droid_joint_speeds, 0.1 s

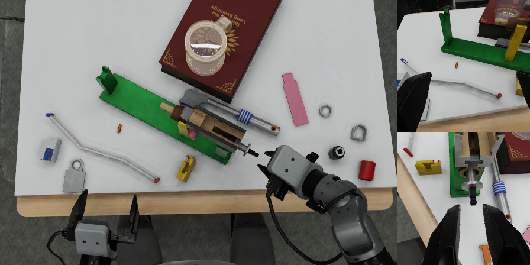R joints 12 -46 1 -37 16 41 42, 218 -138 141, 45 60 -66, 83 -55 7, 21. L joints 57 21 -11 -45 -5 -1 1, 162 144 156, 93 -15 -32, -16 -99 -1, 82. Camera 125 -11 952, 18 -1 -98, -4 -100 0

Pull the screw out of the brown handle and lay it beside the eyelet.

[0.01, 0.00, 0.00, 0.03, 0.02, -0.04, 0.04, 0.75, 0.00, 0.00, 0.00, 0.00, 0.00, 0.00, 0.00, 0.00]
